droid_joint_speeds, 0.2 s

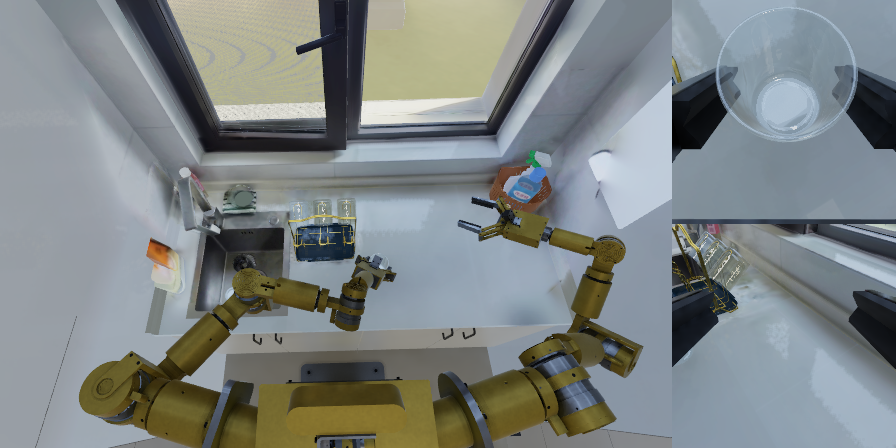R joints -103 37 150 -101 111 88 -44, 519 -397 239, 54 77 -35, 82 -58 0, 87. L joints 10 114 6 -64 -50 78 -78, 417 -137 52, 47 -28 -84, -50 -86 0, 67. Camera 8 2 1189, 45 1 -89, -3 -100 -2

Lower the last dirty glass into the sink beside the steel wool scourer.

[0.00, 0.00, 0.00, 0.00, 0.00, 0.00, 0.00, 0.03, 0.02, 0.03, 0.02, 0.00, 0.03, -0.01, -0.02, 0.71]
